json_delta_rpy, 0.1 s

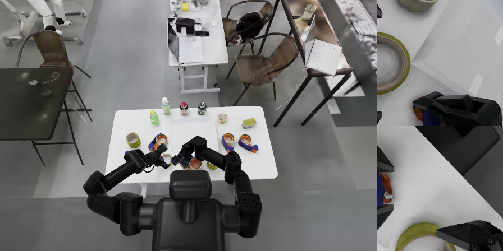R 397 69 37, -24 23 -94, 68 73 0, 45. L 424 183 64, 37 -45 -82, -78 -63 0, 107. Camera -100 -17 1474, 49 3 -87, 3 -100 -2

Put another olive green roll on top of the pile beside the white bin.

{"right": {"rotation": {"roll": 0.0, "pitch": -0.3, "yaw": 0.0}, "grip": 0.60}}
